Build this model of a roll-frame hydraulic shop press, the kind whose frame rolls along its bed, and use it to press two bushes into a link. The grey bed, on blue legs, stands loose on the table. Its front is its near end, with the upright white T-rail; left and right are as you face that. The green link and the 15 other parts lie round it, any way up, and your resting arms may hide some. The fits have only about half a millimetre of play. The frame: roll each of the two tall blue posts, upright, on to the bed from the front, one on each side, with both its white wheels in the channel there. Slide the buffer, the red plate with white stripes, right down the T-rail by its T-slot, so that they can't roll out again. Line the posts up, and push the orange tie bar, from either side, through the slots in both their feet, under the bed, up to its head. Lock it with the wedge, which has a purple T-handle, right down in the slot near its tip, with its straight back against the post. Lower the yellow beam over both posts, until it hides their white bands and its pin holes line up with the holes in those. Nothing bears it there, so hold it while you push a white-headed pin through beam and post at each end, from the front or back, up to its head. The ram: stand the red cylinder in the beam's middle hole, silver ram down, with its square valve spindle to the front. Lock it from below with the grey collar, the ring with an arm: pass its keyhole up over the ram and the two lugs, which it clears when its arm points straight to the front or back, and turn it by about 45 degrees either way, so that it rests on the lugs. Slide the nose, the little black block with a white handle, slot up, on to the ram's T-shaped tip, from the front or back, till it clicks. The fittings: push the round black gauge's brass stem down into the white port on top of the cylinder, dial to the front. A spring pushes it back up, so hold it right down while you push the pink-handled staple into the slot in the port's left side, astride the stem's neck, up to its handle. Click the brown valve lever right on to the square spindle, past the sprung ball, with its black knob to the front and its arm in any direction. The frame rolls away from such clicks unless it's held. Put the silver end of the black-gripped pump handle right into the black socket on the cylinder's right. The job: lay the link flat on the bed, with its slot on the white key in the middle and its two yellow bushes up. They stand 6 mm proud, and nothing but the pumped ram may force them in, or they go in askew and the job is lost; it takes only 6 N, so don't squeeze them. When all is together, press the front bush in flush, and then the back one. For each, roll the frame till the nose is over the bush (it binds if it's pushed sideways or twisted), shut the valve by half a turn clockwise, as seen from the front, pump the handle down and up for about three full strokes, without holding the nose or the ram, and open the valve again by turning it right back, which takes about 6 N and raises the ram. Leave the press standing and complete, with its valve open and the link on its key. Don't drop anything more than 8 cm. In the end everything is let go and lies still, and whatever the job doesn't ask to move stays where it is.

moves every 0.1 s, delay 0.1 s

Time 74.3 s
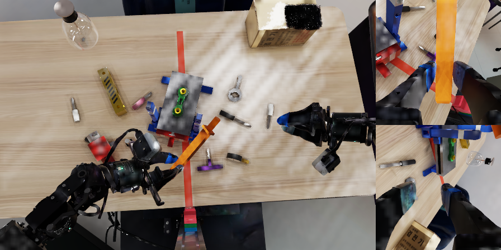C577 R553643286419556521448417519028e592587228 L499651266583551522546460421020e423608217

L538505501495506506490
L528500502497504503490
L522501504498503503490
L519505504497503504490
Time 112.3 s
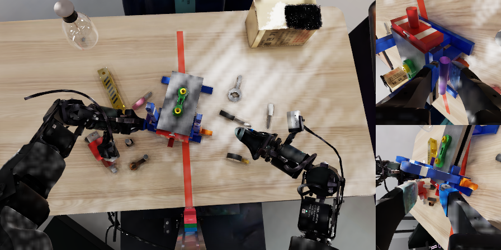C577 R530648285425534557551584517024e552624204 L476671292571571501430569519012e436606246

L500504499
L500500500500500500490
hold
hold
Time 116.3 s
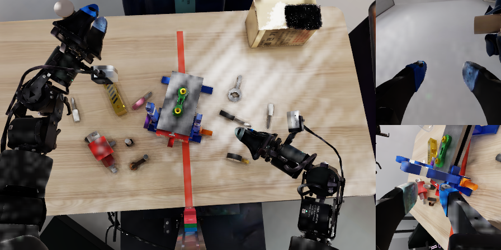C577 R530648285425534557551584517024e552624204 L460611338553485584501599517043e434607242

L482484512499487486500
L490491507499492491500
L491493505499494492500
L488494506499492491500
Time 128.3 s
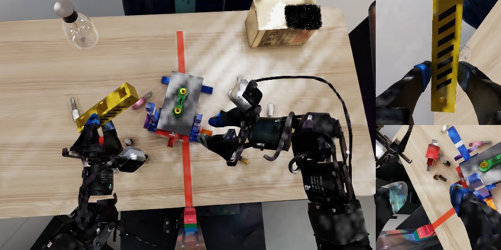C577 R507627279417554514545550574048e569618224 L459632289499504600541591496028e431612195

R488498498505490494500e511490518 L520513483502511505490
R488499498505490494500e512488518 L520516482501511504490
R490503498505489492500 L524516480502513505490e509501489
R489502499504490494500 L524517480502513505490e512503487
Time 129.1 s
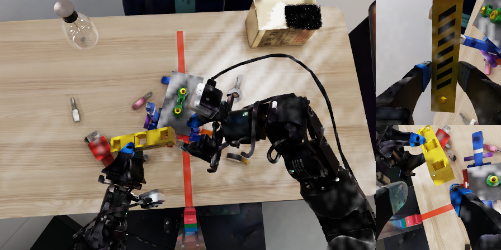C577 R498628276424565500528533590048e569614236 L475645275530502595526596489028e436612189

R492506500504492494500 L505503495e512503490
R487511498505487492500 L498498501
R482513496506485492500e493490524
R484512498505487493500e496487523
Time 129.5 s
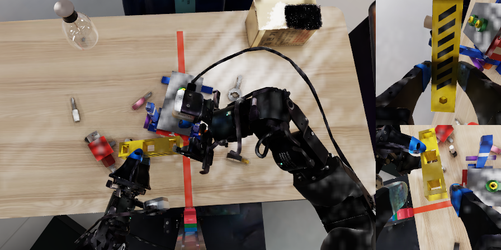C577 R493632275431572493515524596048e567611243 L478647273535503594525596488028e439613187

R490510499504490493500 Le510502493
R493508501504493495500 Le512502491
R492507499503493496500
R494508499502495497500e500490512
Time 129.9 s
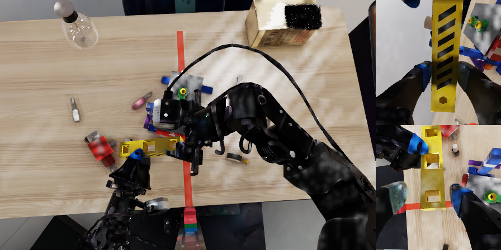C577 R490635274437577490506518598048e565609248 L478647273535502594525596488028e441614186

R495507499501495497500e502488512
R498507500502496496500 Le512502493
R498507501502496496500 Le514502492
R496506499501496498500
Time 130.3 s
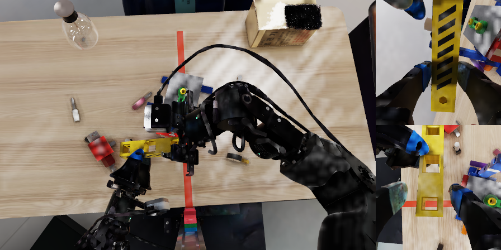C577 R488638274441580488500515599048e564606251 L478647273536502593525596488028e443614185

R497503500e500494506
Re503493505
R501501501
R503502501
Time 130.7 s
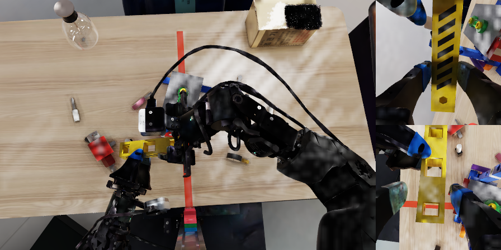C577 R487638273442581487496513599048e563605253 L478647273535502594525596488028e444614184

R502502501
R501501500
R501501500
hold
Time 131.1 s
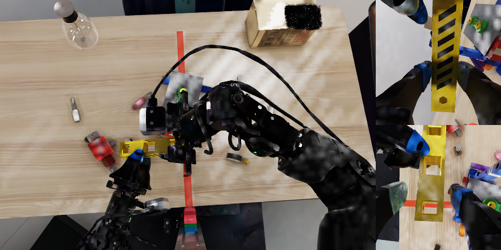C577 R487639274443581487497514599048e564605253 L478647273535502594525596488028e445614184

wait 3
R494509499500501499500
R489516498499501499500
R488516495
R490513495
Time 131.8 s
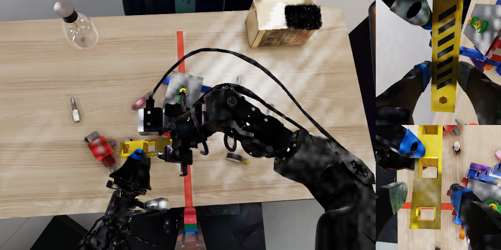C577 R485642274443581488499514599048e562606253 L478647273535502594525596488028e445614184

R491511496499500500500
R492510496e495499503
R494507497e497497504
R496506499
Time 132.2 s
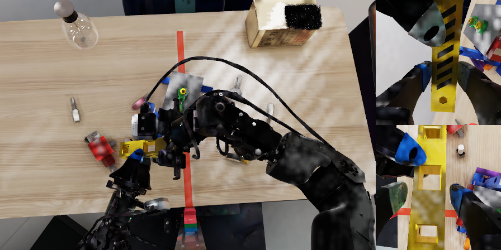C577 R483646272443581486499516599048e560607253 L478647273535502594525596488028e445614184

R495505500
R494506499
R494506498
R496505498
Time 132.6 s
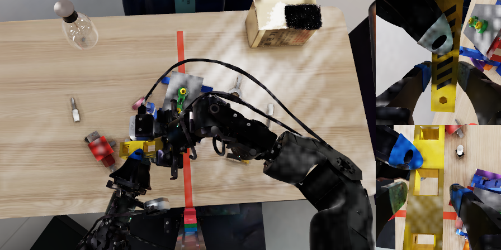C577 R481648272443581487499515599048e559607254 L478647273535502594525596488028e445614184

R497503498
R498501498
R498501498499500500460
R498500498499500500460
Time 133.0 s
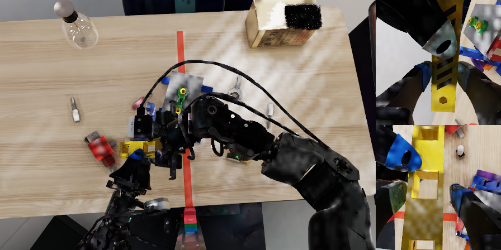C577 R481649272443581487499515599041e558607254 L478647273535502594525596488028e445614184

R499501499500500499466
R499500499500500500467
R499500499500500500467
R499500499499500500467
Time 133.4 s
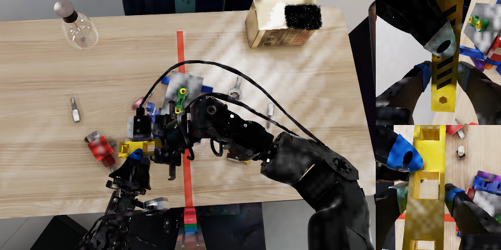C577 R480649272443581487499515599034e558608254 L478647273535503594525596488028e445614184

hold
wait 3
L500500499501500501514
L500500500501500501512
L500500500500500500510
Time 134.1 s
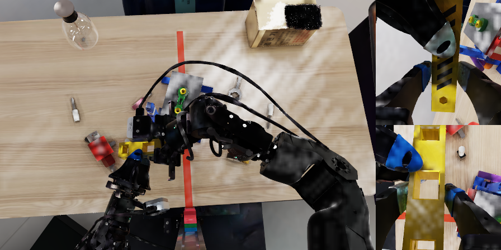C577 R480649272443581487499516599034e558608254 L478647272535502594524596489034e445614183

L498502500
L499502500
hold
L493501487
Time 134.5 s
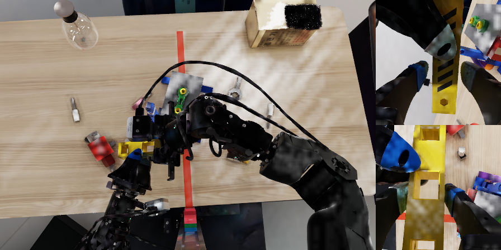C577 R480649272443581486499516599034e558608254 L478646272535502594524596489039e445613182

L488500472
L488502468
L485499484494495496490e506486481
L481493498491491491490e511489482
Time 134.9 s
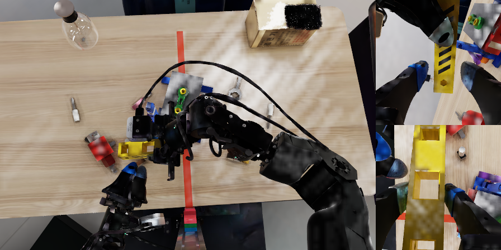C577 R480649272443581486499516599034e558608254 L475646265534502594526596488037e443609179

R505487507502503502490 L482490506492489490494
R509474513503505504490 L487493506494491492500
R511466519505507505490 L488494508494492493500
R507474515504505504490 L492496505496495496500
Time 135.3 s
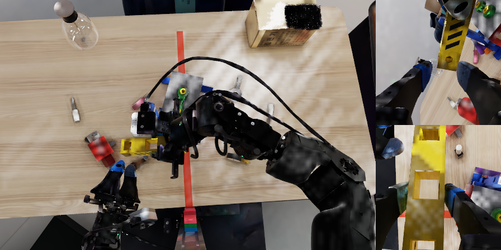C577 R483643275440580491504515599034e561606253 L468643267522509597541589483030e447607175

R509478517505506505490 L492496506496494495500e510500495
R513477522506508507490 L489498508493492493500e511501496
R516474526507510508490 L487495509494491492500
R518486529509510508490 L486496510494491492500
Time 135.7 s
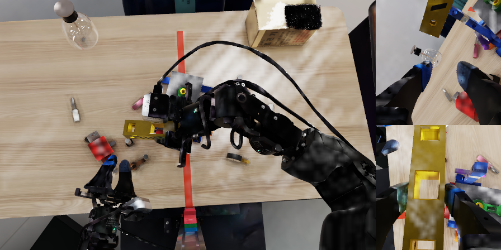C577 R486636281435576500511510599034e566604252 L465642269515514598549585481030e449607174

R519498531511511509490 L485498511492490491500
R517506523507509506490 L488497509494492493500
R512511512503505503490e508498494 L487497511495491492500
R506513509503503503490e505498497 L484500513492488490500
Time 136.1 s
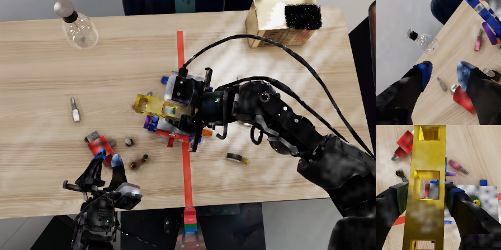C577 R491635292427566517524501597034e571604248 L459642273504524597563575479030e450608174

R505514505 L482500516491487489500
R503513502 L482500516492488489500
R500507499 L482502516492488489500
R500503500 L482503517492487489500
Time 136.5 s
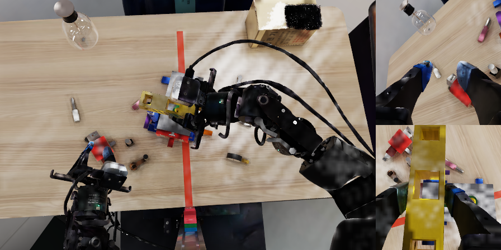C577 R493639294427566520525499597034e572604248 L452644277493536593576562481030e452612177

L482504517492487489500
L482506517492487489500
Re502494504 L482508517492487489500
Re503493504 L482511518492487488500
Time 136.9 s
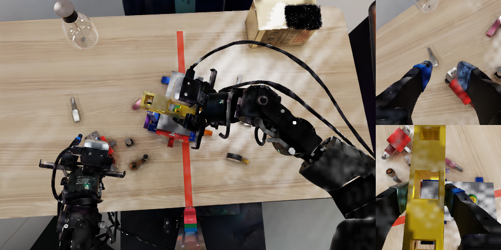C577 R493639293427565519525499597034e572604248 L445647282484550585588547489030e455618184

R501499501 L482512518492487488500
R500497503 L481514518492487489500
R500498502 L482516518492488489500e497511532
L482517517491488489500e495509533
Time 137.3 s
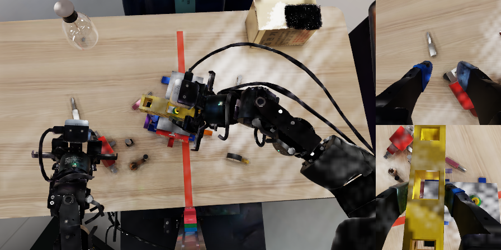C577 R493640293427566519524499597034e572603248 L438655288480566573596527501030e456624197

L480519517491487490500
L479519518492487489500
L482520517492488489500
Re502494504 L483518515493489491500
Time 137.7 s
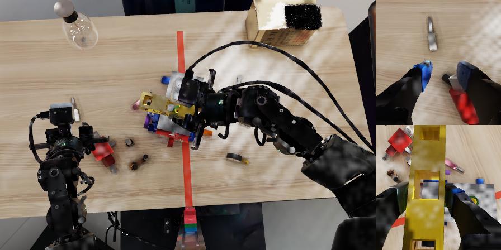C577 R493639294427565519525499597034e572602249 L431663292480576562598514513030e455626208

Re502493504 L486514513494491493500
L489511510495493495500
L491509508497495496500
L492508506497496496500
